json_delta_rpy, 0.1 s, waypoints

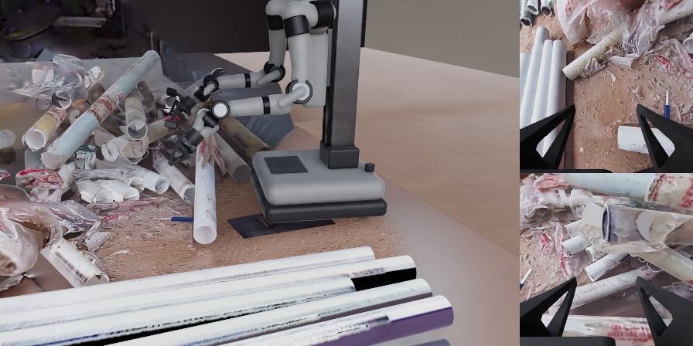R 592 -278 349, 74 -13 -66, 2 -98 21, 89. L 579 283 335, 71 13 -69, -2 -98 -20, 89. Base. Camera 515 1983 901, -13 -93 -34, -99 14 0

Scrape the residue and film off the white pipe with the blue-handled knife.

{"left": {"position": {"x": 0.1, "y": 0.0, "z": 0.1}}, "base": {"forward": 20.2, "left": -5.7, "turn_left": -0.7}}
